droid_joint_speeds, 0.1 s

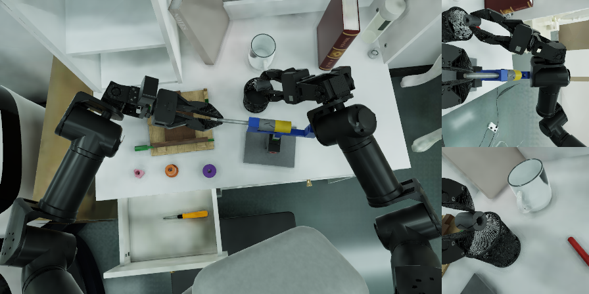R joints -24 -27 24 -97 -142 -8 -67, 553 -120 127, 40 48 -78, -85 -12 -51, 30. L joints -39 40 -41 -89 30 11 -74, 430 23 230, -20 -92 -34, -98 21 0, 9. Camera 201 41 1003, 20 -2 -98, -10 -99 0

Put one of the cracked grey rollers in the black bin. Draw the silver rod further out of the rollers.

[0.01, 0.00, 0.00, -0.02, 0.00, -0.01, -0.01, 1.00, 0.00, 0.00, 0.00, 0.00, 0.00, 0.00, 0.00, 1.00]
